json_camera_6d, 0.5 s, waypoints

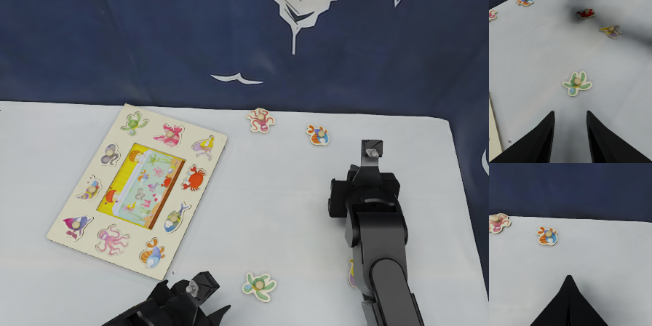R 186 14 770, 2 -49 87, 100 0 -2, 0. L -42 200 655, 59 -13 79, 63 69 -36, 34. Camera 747, 0 -47 -88
{"right": {"position": [0.186, 0.014, 0.770], "rotation": [-0.005, -0.871, -0.491, 1.000, 0.005, -0.019], "gripper": 0.000}, "left": {"position": [-0.042, 0.200, 0.655], "rotation": [0.501, -0.713, -0.490, 0.630, 0.689, -0.359], "gripper": 0.034}}

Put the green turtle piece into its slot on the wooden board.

{"right": {"position": [0.189, 0.003, 0.756], "rotation": [0.017, -0.848, -0.529, 0.999, 0.029, -0.014], "gripper": 0.000}, "left": {"position": [-0.019, 0.203, 0.674], "rotation": [0.506, -0.711, -0.488, 0.613, 0.694, -0.377], "gripper": 0.035}}
